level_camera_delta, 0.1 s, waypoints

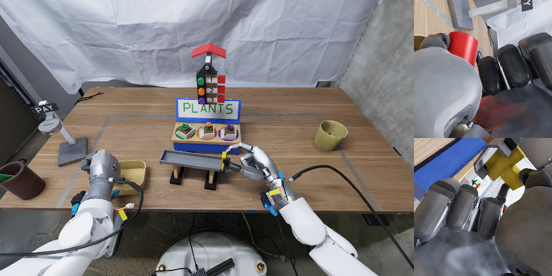R 54 470 364, -94 26 20, -21 -1 -98, 19, tips -67 -151 218, -67 -179 219, -31 -144 124, -10 -148 122, 4 -150 110. L -377 522 361, -85 38 35, 19 -41 89, 44, tips -55 135 228, -54 191 229, -23 143 133, -4 147 129, 10 155 118. Camera 612, -1 73 69, 100 1 0

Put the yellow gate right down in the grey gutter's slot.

R500509500500500500481t500500500i500500500m500500500 L492496500498494465456t500500500i500499500l500500500
